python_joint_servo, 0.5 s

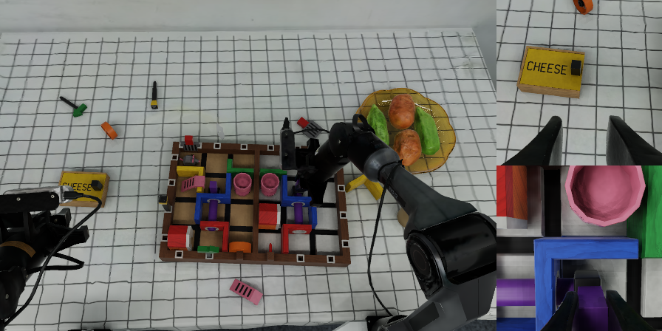R joints 18 102 -66 19 52 -81, 314 -144 77, 3 26 -96, 100 -6 1, 15. L joints 5 40 -42 -3 53 2, 206 301 235, 68 3 -74, 4 -100 0, 24. Camera 0 -2 866, 42 -3 -91, -4 -100 2
right.servo_j([0.308, 1.787, -1.144, 0.324, 0.909, -1.411])
right.gripper.move(0.015)
left.servo_j([0.082, 0.691, -0.733, -0.057, 0.930, 0.041])
left.gripper.move(0.024)

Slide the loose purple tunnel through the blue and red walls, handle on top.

right.servo_j([0.320, 1.755, -1.100, 0.320, 0.896, -1.386])
right.gripper.move(0.000)
